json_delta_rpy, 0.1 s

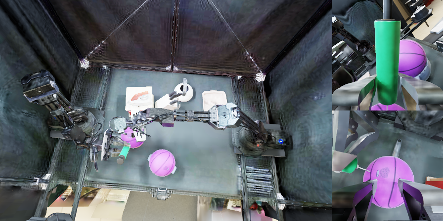R -55 173 164, -12 48 -87, 95 30 3, 33. L -143 182 174, -11 -99 -9, -75 14 -64, 24. Camera -296 0 1042, 39 1 -92, 8 -100 2

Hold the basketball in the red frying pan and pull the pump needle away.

{"right": {"position": {"x": -0.1, "y": 0.1, "z": -3.0}, "grip": 0.52}, "left": {"grip": 0.00}}
